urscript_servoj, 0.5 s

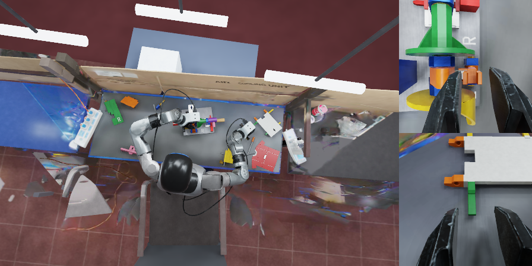R joints -17 -47 21 1 74 10 -62, 326 -339 31, 60 -62 -51, -68 -73 7, 29. L joints -97 49 -76 -3 -84 61 -26, 265 -7 114, -4 -52 -85, -95 -24 19, 21. Camera 55 -72 1270, 15 2 -99, 15 -99 0
servoj([-0.2979, -0.8239, 0.3658, 0.0226, 1.2867, 0.1660, -1.0792]) # right
rq_move(165) # right
servoj([-1.6982, 0.8470, -1.3301, -0.0600, -1.4627, 1.0693, -0.4564]) # left
rq_move(189) # left

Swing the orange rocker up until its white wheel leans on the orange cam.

servoj([-0.3297, -0.8035, 0.3764, 0.0985, 1.2632, 0.1570, -1.0318]) # right
rq_move(162) # right
servoj([-1.7410, 0.8479, -1.3167, -0.0482, -1.4968, 1.1122, -0.4572]) # left
rq_move(172) # left
